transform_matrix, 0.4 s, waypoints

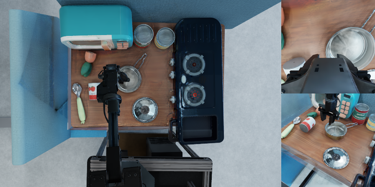R 370 65 57, -2 0 -100, -5 -100 0, 30. Camera 348 19 743, -3 -7 -100, 6 -100 6
matrix: 0.999 -0.045 -0.019 0.370 -0.045 -0.999 -0.003 0.065 -0.019 0.004 -1.000 0.057; gripper: 0.030

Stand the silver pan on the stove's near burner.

matrix: 0.999 -0.036 -0.011 0.373 -0.036 -0.999 -0.006 0.065 -0.011 0.007 -1.000 0.026; gripper: 0.026
